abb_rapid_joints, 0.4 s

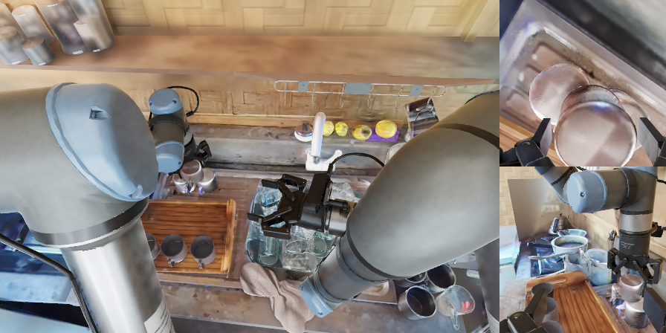R joints -50 -130 -136 74 125 -7, 399 55 271, 25 95 -17, 97 -26 -2, 87. L joints -79 -120 -111 -37 90 -24, 586 282 88, 4 1 -100, 57 -82 2, 79. Camera 70 1 870, 57 10 -82, 11 -99 -5
T_ROB_R: MoveAbsJ [-50.3,-129.8,-136.3,74.2,125.0,-6.6], vmax, fine, tool0;
T_ROB_R: g_MoveTo 87.1;
T_ROB_L: MoveAbsJ [-78.6,-119.6,-110.8,-37.0,90.1,-24.1], vmax, fine, tool0;
T_ROB_L: g_MoveTo 79.1;

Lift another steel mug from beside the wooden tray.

T_ROB_R: MoveAbsJ [-48.5,-131.7,-134.8,73.2,122.8,-5.4], vmax, fine, tool0;
T_ROB_R: g_MoveTo 87.6;
T_ROB_L: MoveAbsJ [-78.6,-119.6,-110.6,-37.4,90.1,-24.0], vmax, fine, tool0;
T_ROB_L: g_MoveTo 37.8;
